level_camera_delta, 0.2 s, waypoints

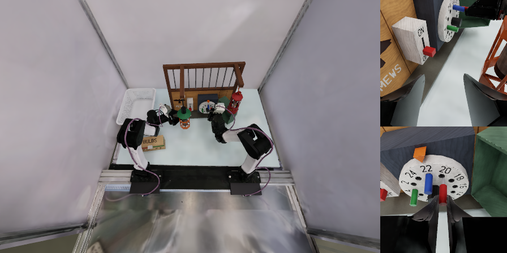R 132 812 599, -3 9 100, 99 17 2, 10. L -93 820 571, 90 -1 44, 44 1 -90, 60. Camera 961, -2 86 50, 100 2 0

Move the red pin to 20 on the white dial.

R498499504499500500490 L500500500500500500501
